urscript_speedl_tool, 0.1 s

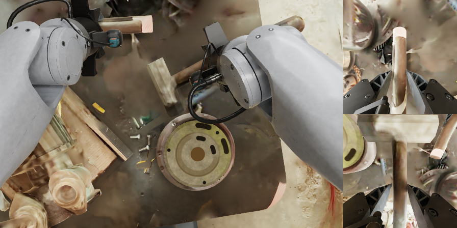R 96 738 91, -14 98 15, -42 -20 89, 33. L -124 772 163, 18 91 37, 6 36 -93, 33. Camera 866, 2 100 -1, 100 -2 0

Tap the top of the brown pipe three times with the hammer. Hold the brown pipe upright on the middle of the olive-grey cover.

speedl(in_tool([0.001, 0.004, 0.002, 0.00, 0.00, 0.00]), a=5) # right
rq_move(255) # right
speedl(in_tool([0.000, -0.003, -0.004, 0.00, 0.00, 0.00]), a=5) # left
rq_move(255) # left
